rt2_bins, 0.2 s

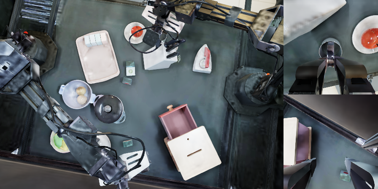R 346 52 193, 28 42 -86, 55 -81 -21, 49. L -173 59 73, -1 1 -100, -30 -95 -1, 6. Camera 165 37 785, -9 -2 -100, -17 99 0

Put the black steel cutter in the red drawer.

0 128 128 128 128 128 128 46 129 120 155 129 128 137 255
